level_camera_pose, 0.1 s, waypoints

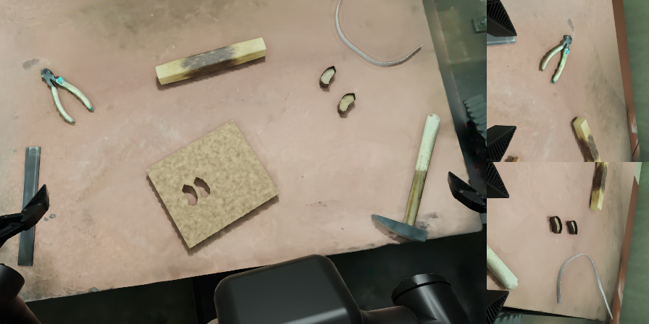R 441 749 178, -43 58 69, 85 -1 53, 103. L -437 759 138, 20 58 79, 97 -2 -23, 103. Camera 921, 0 98 22, 100 0 0
R610687294457558569585499553103 L391690285520558579597498477103

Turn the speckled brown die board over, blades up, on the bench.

R609687295456559568584500555103
